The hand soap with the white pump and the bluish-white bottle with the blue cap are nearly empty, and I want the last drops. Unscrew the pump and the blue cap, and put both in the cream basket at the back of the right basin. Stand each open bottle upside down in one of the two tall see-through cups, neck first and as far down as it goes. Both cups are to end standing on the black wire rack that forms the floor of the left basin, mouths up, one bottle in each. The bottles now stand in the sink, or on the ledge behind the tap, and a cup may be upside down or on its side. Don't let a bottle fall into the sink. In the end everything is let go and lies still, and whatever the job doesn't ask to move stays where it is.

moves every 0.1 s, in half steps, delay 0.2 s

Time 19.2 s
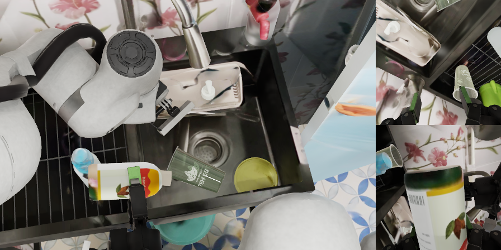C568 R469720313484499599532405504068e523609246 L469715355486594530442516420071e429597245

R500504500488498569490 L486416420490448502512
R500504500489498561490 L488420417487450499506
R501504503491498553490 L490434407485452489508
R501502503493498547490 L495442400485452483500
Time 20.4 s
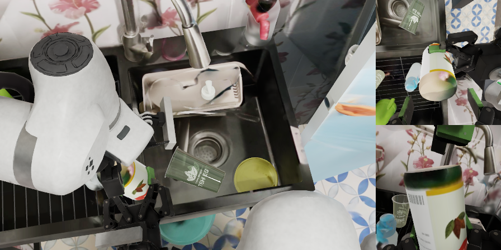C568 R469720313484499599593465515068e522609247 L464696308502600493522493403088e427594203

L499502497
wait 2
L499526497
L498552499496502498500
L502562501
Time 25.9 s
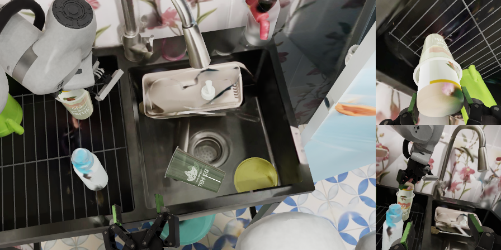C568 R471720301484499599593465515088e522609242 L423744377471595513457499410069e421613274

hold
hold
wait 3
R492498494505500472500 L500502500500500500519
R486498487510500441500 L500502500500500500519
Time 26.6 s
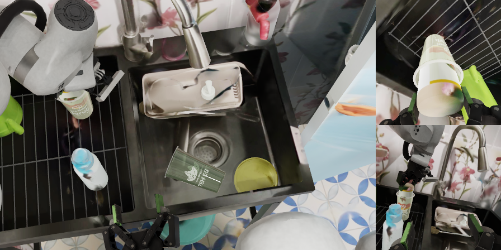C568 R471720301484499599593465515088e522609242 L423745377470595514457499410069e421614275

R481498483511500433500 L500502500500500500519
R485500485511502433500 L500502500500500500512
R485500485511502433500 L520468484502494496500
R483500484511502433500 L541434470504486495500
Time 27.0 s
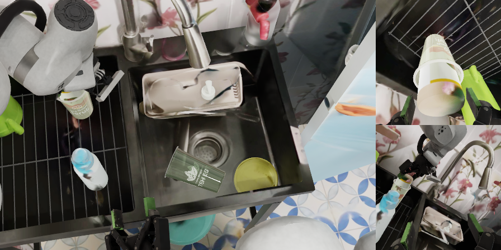C568 R469720298483499598570430512088e522609241 L423745377470595514457500410086e421613274

R483500484511502433500 L563430438510466491500
R485500485510502435500 L570456421515452489500
R491500490505502463500 L571498419516448487500
R498502495501502492500 L564508427517446485500
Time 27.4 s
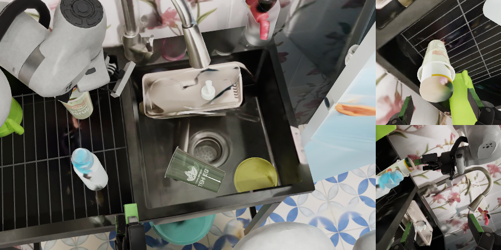C568 R465720295483500598520402503088e522609240 L435733367473595515479509403088e424606264

L559512432516446487500
L558516431518446488500
L553518436518448488500
L552520439518450488500
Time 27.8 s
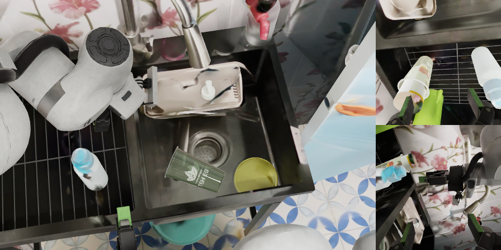C568 R464720295483500599517401503088e521609240 L446735355475596516517521404088e428602257

L550520443515452489500
L554518445515454489500
L557518448515454489500
L556520450515454489500
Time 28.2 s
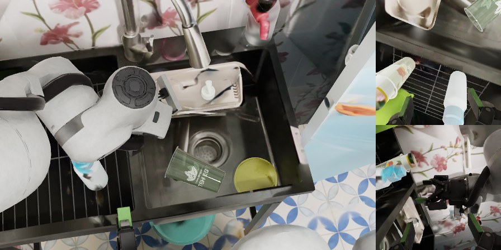C568 R465720294483500599517401503088e521610240 L458740342477596519554529421088e431600253

L564522456514454488500
L571524461514454488500
L581530473512450488500
L591534486510448487500
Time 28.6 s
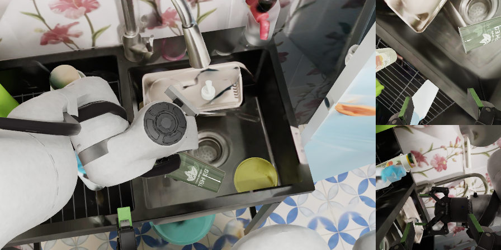C568 R465720294483500599517401503088e521610240 L472744332479595522580530449088e436600252

L579540499504446486500
L564540499499442487500
L547538502497442486500
L548536501497444486500
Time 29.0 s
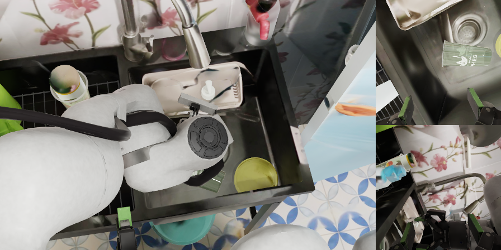C568 R465720294483500599517401503088e521610240 L489751329481596519597522487088e444605258

L541536500495442485500
L539536501493444486500
L533536503494444484500
L536538502494442484500
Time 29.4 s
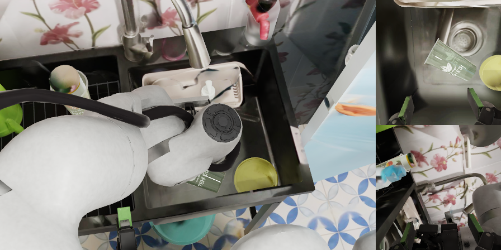C568 R465720294483500599517401503088e521610240 L498759329485598509595511530088e449612265

L535540500494444484500
L536542502494444484500
L537550500494444484500
L537558500494444484500
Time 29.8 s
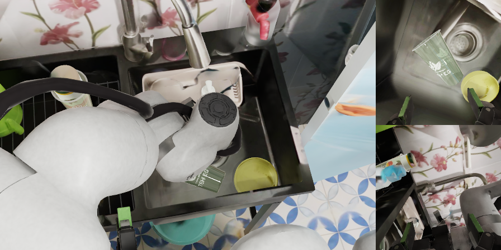C568 R465720294483500599517401503088e521610240 L505767329495600501573503568088e452618271

L537574500495452487500
L532584501498464490500
L520554500500482496500
L508514501
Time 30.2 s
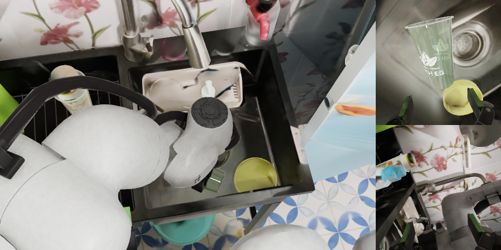C568 R465720294483500599517401503088e521610240 L512781329505600497542501591088e456627277

L499484502
L496492498
L498502495
hold
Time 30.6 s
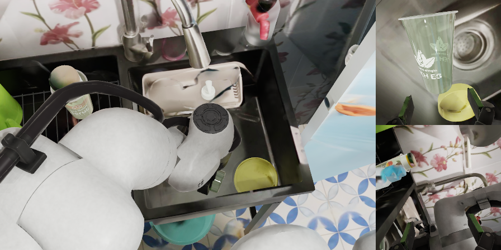C568 R465720294483500599517401503088e521610240 L514785330506600498538500592088e459631278

hold
hold
L503526499
L504554500
L508576501
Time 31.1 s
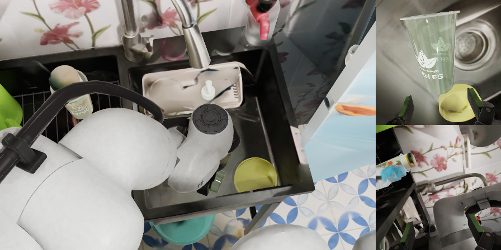C568 R465720294483500599517401503088e521610240 L514786329506600497538500593088e459633279

L507576503
L507554503
L506540502
L504520502498500499460
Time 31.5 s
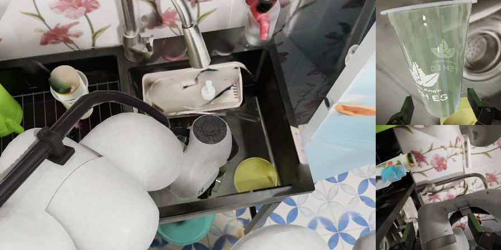C568 R465720294483500599517401503088e521610240 L514800329507600497538500593088e462642282

L502510501498500499460
L502500501500500500460
L501500498500500500460
L501500498500500500460
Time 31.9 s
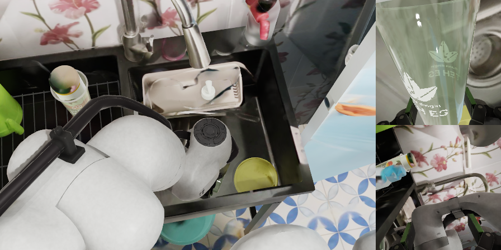C568 R465720294483500599517401503088e521610240 L515804329507600497538500593067e464647284

L500502500500500500460
L500500500500500500460
hold
L499470502
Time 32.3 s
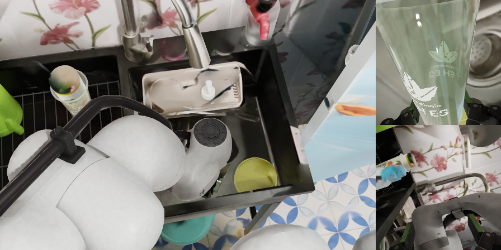C568 R465720294483500599517401503088e521610240 L515804329507600497538500593067e463645283

L501440503501498498490
L501400513502490494490
L502386520507484490490
L507402544512474481490
L512422559517464475490
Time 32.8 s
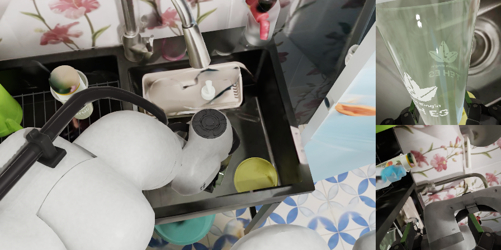C568 R465720294483500599517401503088e521610240 L516789332510599500533497594067e460637280

L508420538513464475490
L501398507504466480490
L496376468495476487490
L489382450488484493490
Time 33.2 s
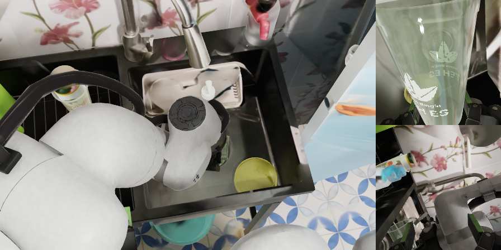C568 R465720294483500599517401503088e521610240 L518770342525596514506484598067e453625276

L473400436477488499490
L462404436469490502490
L441416434458492506490
L427428432451492508490
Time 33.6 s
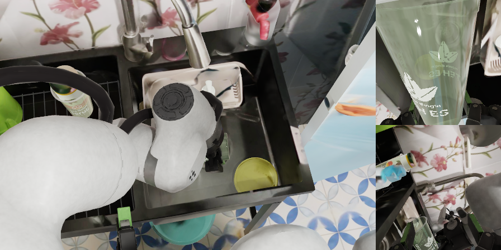C568 R465720294483500599517401503088e521610240 L514746332527596507493495600067e444608263

L419448440447494508490
L420458447444494509490
L420468453446494510490
L419472455446496510490
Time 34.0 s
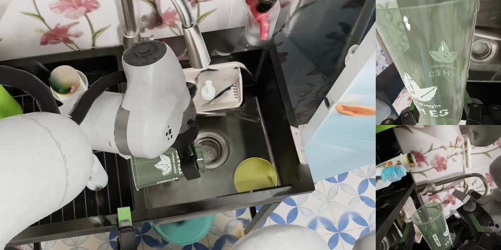C568 R465720294483500599517401503088e521610240 L499733319522594473485530594067e435601253

L418478457445496511490
L418480463447496512490
L455490483472500505490
L490496498493502501490
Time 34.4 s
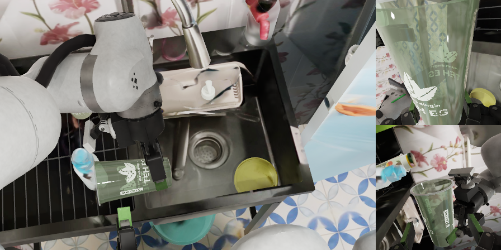C568 R465720294483500599517401503088e521610240 L481727308517577439478564574067e431603259

L510496498
L502498496
L496500500
hold
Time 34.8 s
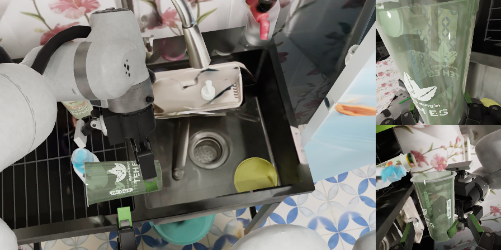C568 R465720294483500599517401503088e521610240 L478726307516572433477569569067e431605263

hold
hold
R496502529
R494506556
R489510578
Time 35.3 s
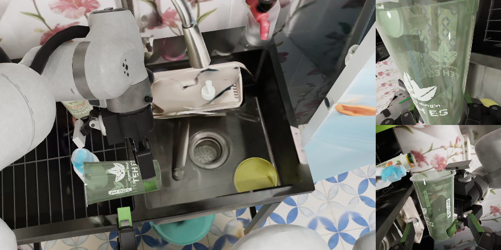C568 R465720295483500599517401502088e521610240 L477726307516572433477569569067e431605263

R486510574
R485504555
R490502544
R495500522498498499460
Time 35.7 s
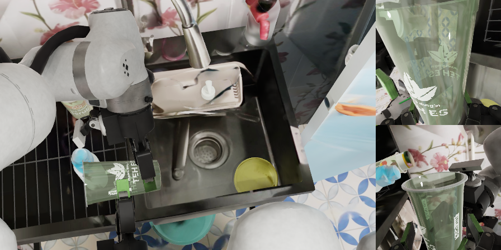C568 R463721309484500599517401502088e520611245 L477726307516572433477569569067e431605263

R497500507498500499460
R498498499500500500460
R500500500500500500460
R500500500501500498460
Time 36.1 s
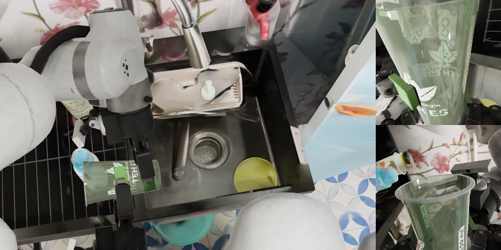C568 R462721314484500599517402503076e520611247 L477726307515572433477569569067e431605263

R500500500501500498460
hold
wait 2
L501498498500498500516
L500496500500498500516
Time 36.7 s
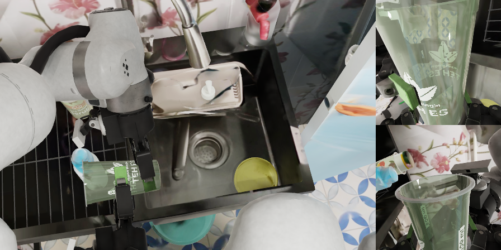C568 R462721314484500599517401503076e520611247 L477726307515572433477569569067e431605263

L500496500500500500516
L497500501503502499510
L488472528507506499500
L481442550510508496500
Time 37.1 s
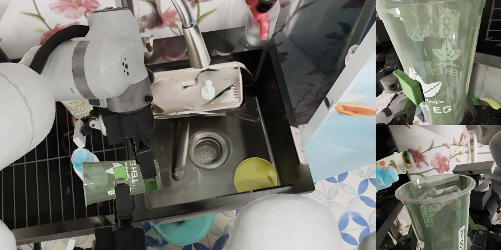C568 R462721314484500599516401502076e520611247 L478725307516572432476569568082e430605263

L472416556524520489500
L471422542536532481500
R500500500497500516490 L479442519545536480500
R500500500493500532490 L482456507546534478500
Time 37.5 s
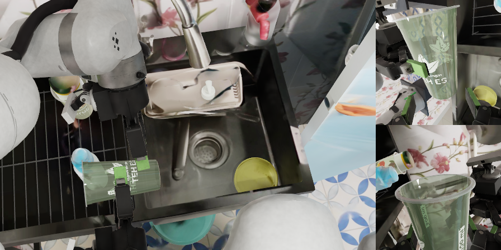C568 R462721314484500599516401502076e520611247 L475712316515579441489561578083e429602257

R500500500490500550490 L483470499544534478493
R500500500489500563490 L482470497544536478493
R502500501488500573490 L484468496544538479484
R502502501486500583490 L483468495544536479489
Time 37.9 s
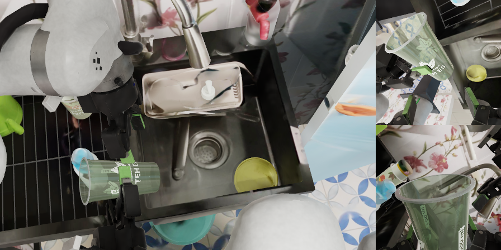C568 R461721314484500599545411508076e520611247 L472702318517592465519532593078e427594236

R503502499487500577490 L476472494542540483479
R502502501489500567490 L470474489541544489488
R500500500491500553490 L473502486533542499477
R500500500494500539490 L473528486526538505487
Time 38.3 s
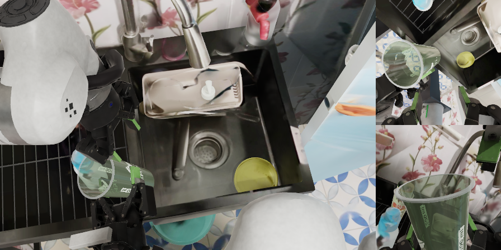C568 R462721314484500599587452514076e520611247 L468694317523597488549499587058e426592215

R500500500498500519490 L483530495513522505488
L492508503506506502500
L496494505
L495500502
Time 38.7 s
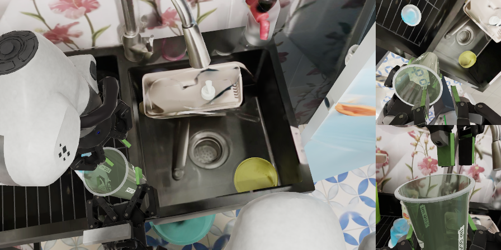C568 R462720314484500599595474516076e520611247 L465698315520598498565488575040e424593206

L496502500
L495500502
L495500502
L495500502
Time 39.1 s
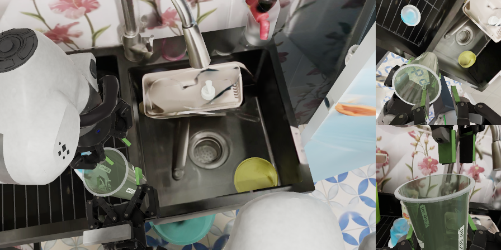C568 R462721314484500599595474516076e520611247 L465697315520598498565488575040e424593206

L495500502
L495500502
hold
hold
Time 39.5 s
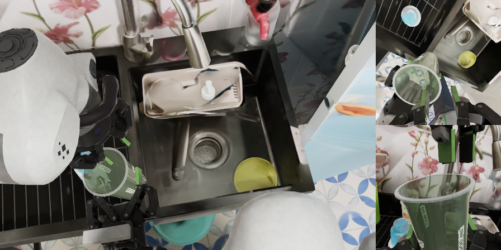C568 R462721314484500599595474516076e520611247 L465697315520598498565488575040e424593206

hold
hold
L506524502
L509548504502500496500
L513556505
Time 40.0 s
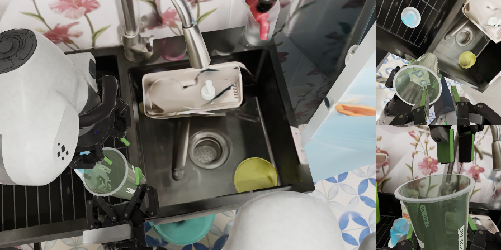C568 R462721314484500599595474516076e520611247 L464698315520598499566488574040e424593206

L511544505
L507518503500500500460
L506508502500500500460
L501502503500500500463
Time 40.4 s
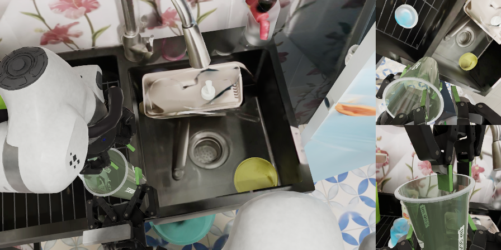C568 R462721314484500599595474516076e520611247 L466707315521598499566486574037e425592211

L502502501500500500473
L502502501500500500482
L502502501500500500491
hold
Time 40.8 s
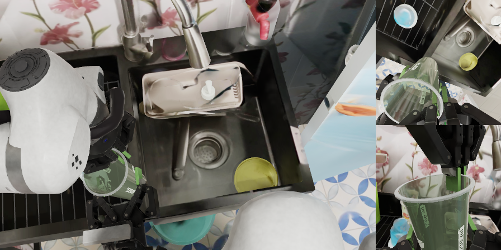C568 R462721314484499599595473515076e520611247 L466707315521598499566486574007e425592211

hold
R499500497499498502514
R500500496499498502512
R500500496500498500512
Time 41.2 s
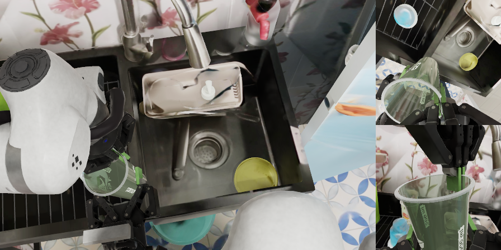C568 R462721314484499599595473515076e520611247 L466708315521598499566487574004e425592211

R501500498498500499506
R508498475 L492494529
R513498449 L487488557502502501497
R517498429 L475480589508518508497
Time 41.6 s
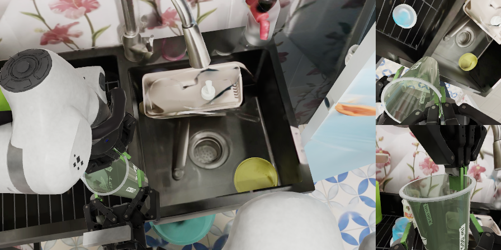C568 R461721313483500598595474517088e520611247 L466707316521598500566486574004e425592213

R518498432 L470474600512530514497
R512500466 L469468583516536518497
R507500494 L469470557517542520497
R505500509 L464476533519544521497
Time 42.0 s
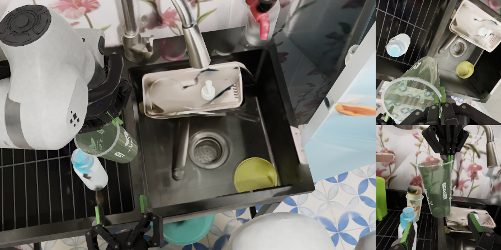C568 R463721299482500598595474517088e520610242 L462703335515599504578485561004e426592223

R503500503 L460478529519544521497
L433498519513544521497
L415512512510546522497
L398538494503540519497
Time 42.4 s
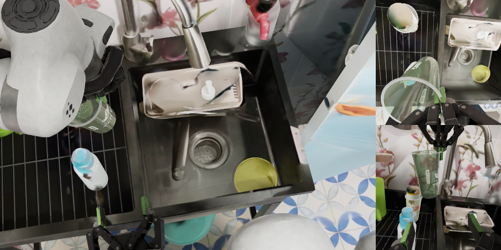C568 R464721300483500599595474516088e520610242 L454698343503599514595492530004e425592225

L400552479496534516497
L410566462493536512497
L419570455492538509497
L434580440491538507497
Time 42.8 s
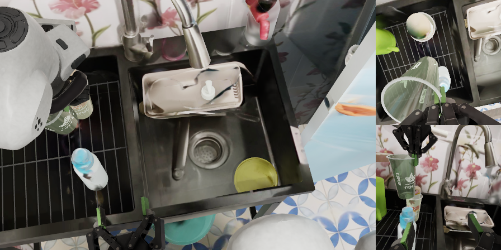C568 R464721299483500599595474517088e520610242 L431709340495599514600506496004e423592225

L442580436491540505497
L451584436492538503497
L455590437492536503497
L465598450492530503497
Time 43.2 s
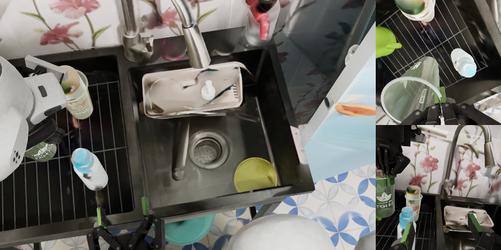C568 R464721299483500599595474516088e521610242 L420724328494599508595508469004e422592227

L471604462494524504497
L483592480497514503497
L491574492
L496534500
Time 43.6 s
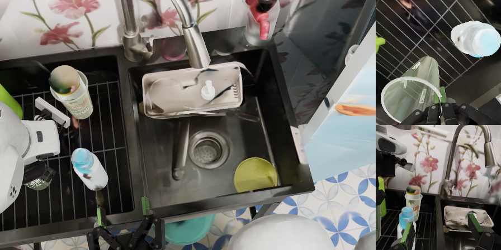C568 R464721299483500599595474516088e521610242 L412747317493600503586508449004e420594238

L497506501
L497492501
L499496497
hold
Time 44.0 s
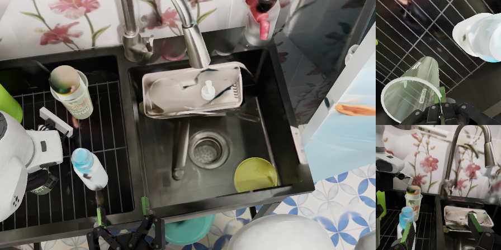C568 R464721299483500599595474516088e521610242 L412752318493600504586508450004e419596246

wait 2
L498510499
L498522499
L497528501502502501497
L498524504
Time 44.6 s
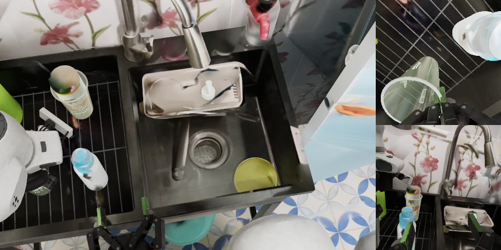C568 R464721299483500599595474516088e521610242 L412753317493600504586508449004e419597246

L499510502501500503532
L499504502499500502532
L501500503500500500529
L500502500500500500520
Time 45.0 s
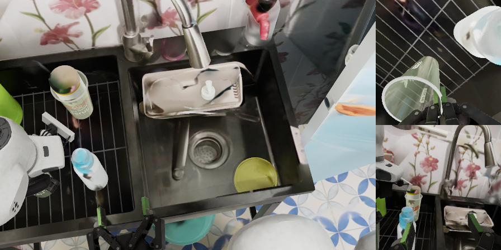C568 R464721299483500599595474516088e521610242 L412757317492600504585509449010e419598251

L500502500500500500511
hold
hold
hold
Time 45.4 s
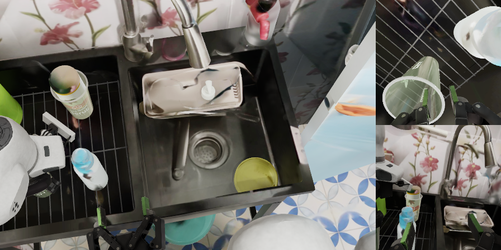C568 R464721299483500599595474516088e521610242 L412757317492600504585509449035e419598250

R506500496506498470500 L506456501500502500500
R510498491512494440500 L512410498498506499500
R511496489513492434500 L527386498496526498507
R508494492512494436500 L537398500495544496507
R507498494512494436500 L551438513494554493518
